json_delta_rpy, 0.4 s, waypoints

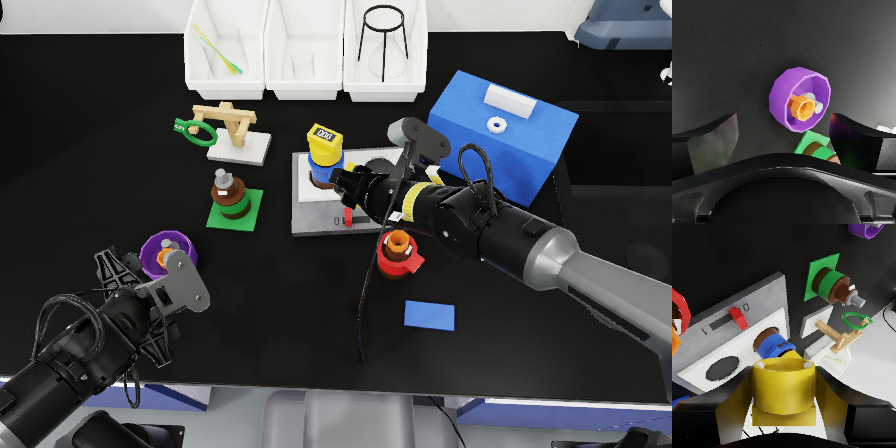R 341 10 155, 55 52 -65, 2 78 63, 52. L 205 306 98, 56 22 -80, 69 42 60, 78. Camera -9 4 697, 48 6 -87, 4 -100 -4

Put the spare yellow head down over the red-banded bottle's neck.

{"right": {"position": {"x": 9.2, "y": -37.1, "z": 30.8}, "rotation": {"roll": -19.4, "pitch": -33.1, "yaw": 21.6}, "grip": 0.13}, "left": {"position": {"x": -0.2, "y": -0.1, "z": -0.1}, "grip": 0.92}}
